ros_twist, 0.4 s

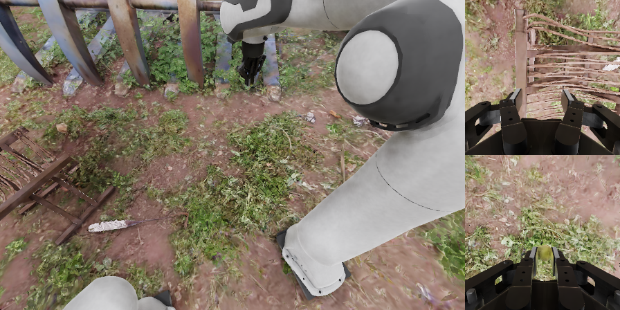R 569 -321 347, 0 0 -100, 33 -94 0, 18. L 611 590 399, -1 0 -100, -78 -62 1, 52. Camera -1 -1 802, 51 -22 -83, -40 -92 0

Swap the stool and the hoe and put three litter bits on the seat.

right_twist: {linear: {x: 0.000, y: 0.000, z: 0.000}, angular: {x: 0.00, y: 0.00, z: 0.00}}
right_gripper: {position: 0.000}
left_twist: {linear: {x: 0.042, y: 0.037, z: -0.097}, angular: {x: -0.02, y: 0.00, z: -0.04}}
left_gripper: {position: 0.052}
